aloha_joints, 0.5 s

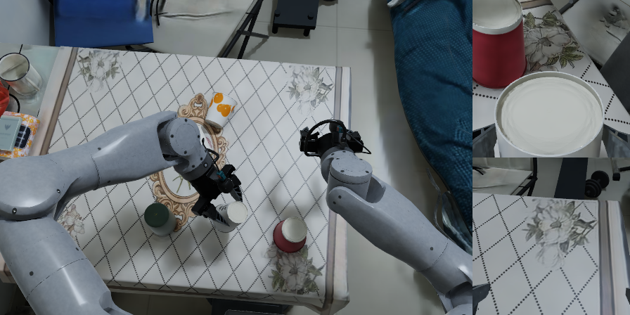R joints -53 -43 33 -113 90 26 -59, 514 -140 183, 76 4 -65, 5 -100 0, 81. L joints -2 -46 33 -92 -50 -3 -62, 296 71 143, -43 -54 -72, -87 46 18, 60. Camera 92 44 1095, 34 3 -94, 8 -100 0
[-0.036, -0.802, 0.580, -1.602, -0.871, -0.060, -1.085, 0.73, -0.927, -0.743, 0.576, -1.964, 1.563, 0.461, -1.037, 0.98]

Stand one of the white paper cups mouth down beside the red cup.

[0.176, -0.916, 0.536, -1.382, -0.909, -0.406, -1.114, 0.65, -0.927, -0.743, 0.576, -1.964, 1.563, 0.461, -1.037, 1.00]
